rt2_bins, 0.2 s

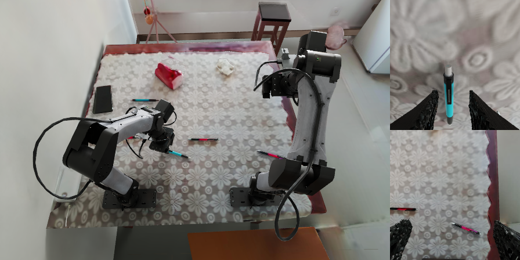R 272 -285 298, 45 1 -89, 0 -100 -2, 94. L 203 104 24, -2 -18 -98, 94 -35 4, 38. Camera -191 -9 870, 49 0 -87, -1 -100 -1

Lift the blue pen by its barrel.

0 128 128 128 128 128 128 0 127 129 126 129 131 128 153
